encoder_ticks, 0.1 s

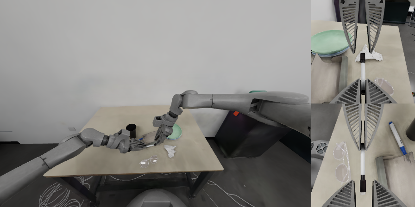R joints 31 -42 -96 -109 31 -42 53, 440 10 117, -9 37 -93, 97 26 0, 31. L joints 60 60 12 -110 -28 10 -53, 415 97 97, 21 -82 -54, -97 -25 0, 7. Base. Camera 49 24 676, 85 0 -53, 1 -100 1
2397,1566,955,807,2396,1573,2649,31,2736,2733,2184,802,1725,2166,1450,7,0,0,2048

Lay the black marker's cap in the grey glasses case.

2388,1572,952,816,2393,1576,2642,32,2736,2733,2184,802,1725,2166,1450,0,0,0,2048
